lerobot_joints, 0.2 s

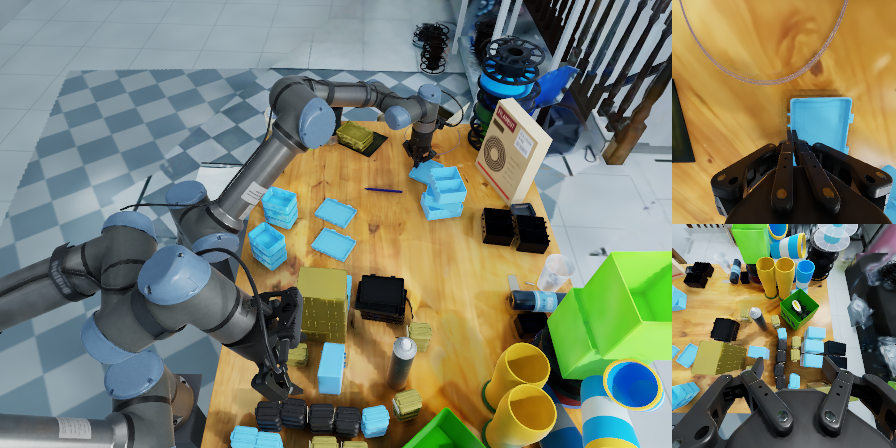R joints -72 -53 -112 -77 81 16, 369 -330 428, 48 -2 -88, -3 -100 1, 88. L joints -55 -143 -60 -67 90 -21, 732 612 19, 0 0 -100, 82 -57 0, 2. Camera 426 -635 1159, 0 64 -77, 100 0 0
{"right_j1.pos": -72.4, "right_j2.pos": -53.1, "right_j3.pos": -112.5, "right_j4.pos": -77.0, "right_j5.pos": 80.8, "right_j6.pos": 15.5, "right_grip.pos": 100, "left_j1.pos": -54.7, "left_j2.pos": -142.8, "left_j3.pos": -60.0, "left_j4.pos": -67.0, "left_j5.pos": 90.3, "left_j6.pos": -20.7, "left_grip.pos": 2}

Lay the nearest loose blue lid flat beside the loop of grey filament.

{"right_j1.pos": -72.4, "right_j2.pos": -53.1, "right_j3.pos": -112.5, "right_j4.pos": -77.0, "right_j5.pos": 80.8, "right_j6.pos": 15.5, "right_grip.pos": 100, "left_j1.pos": -54.7, "left_j2.pos": -142.8, "left_j3.pos": -60.0, "left_j4.pos": -67.0, "left_j5.pos": 90.3, "left_j6.pos": -20.7, "left_grip.pos": 28}
